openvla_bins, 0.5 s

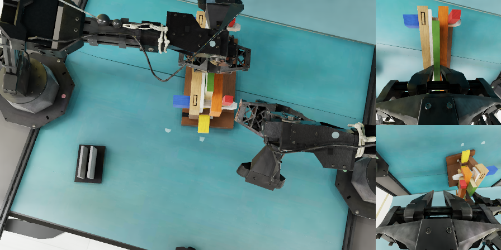R 175 -22 792, 6 -18 98, -96 -28 0, 28. L 54 -144 863, 0 -2 100, 100 8 0, 15. Camera 979, 0 -23 -97

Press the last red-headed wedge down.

96 111 128 141 121 106 114 128 128 128 128 128 128 0
